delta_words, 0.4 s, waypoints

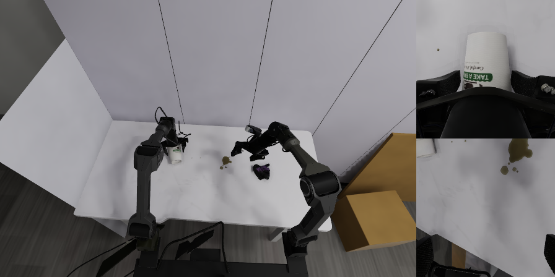R 138 865 502, -53 85 -1, 85 53 6, 100. L -202 1042 637, 3 99 -14, -97 0 -23, 81. Camera 1077, -2 82 57, 100 2 0

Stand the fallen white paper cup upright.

L left 3 down 3 away 1 tipaway 0 close 9
